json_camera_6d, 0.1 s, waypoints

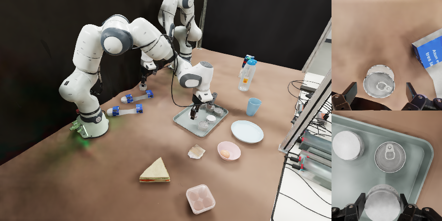R 182 28 1107, -7 74 67, -46 57 -68, 63. L -180 -221 1447, -18 74 65, -12 63 -76, 87. Camera 801, 0 -77 -64
{"right": {"position": [0.182, 0.028, 1.107], "rotation": [0.884, 0.358, -0.301, -0.462, 0.570, -0.679], "gripper": 0.063}, "left": {"position": [-0.180, -0.221, 1.447], "rotation": [0.977, 0.214, 0.024, -0.121, 0.634, -0.764], "gripper": 0.087}}

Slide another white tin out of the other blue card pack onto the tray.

{"right": {"position": [0.195, 0.038, 1.113], "rotation": [0.880, 0.373, -0.293, -0.465, 0.558, -0.688], "gripper": 0.022}, "left": {"position": [-0.196, -0.229, 1.450], "rotation": [0.976, 0.212, 0.054, -0.095, 0.635, -0.766], "gripper": 0.087}}
